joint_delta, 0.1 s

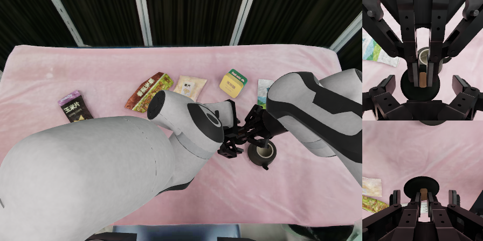R joints 13 -13 -17 -153 35 131 13, 386 -187 186, -3 50 -86, -100 -6 0, 9. L joints -34 9 -10 -136 -91 152 81, 384 -179 163, 4 -71 -71, -100 -5 0, 85. Camera 150 -8 862, 37 1 -93, 4 -100 1

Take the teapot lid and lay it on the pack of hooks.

R499496501498499500505491
